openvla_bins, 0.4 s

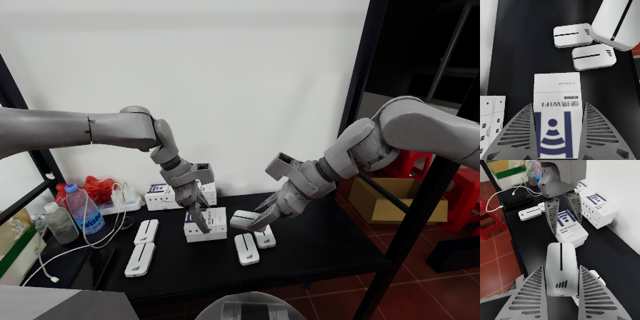R 47 168 557, -57 59 57, 37 -43 82, 61. L -118 204 675, 31 80 51, 10 51 -86, 93. Base. Camera 557, -1 -89 -46

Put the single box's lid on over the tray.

122 127 141 128 122 115 116 113 105 127 128 127 130 189 128 128 128
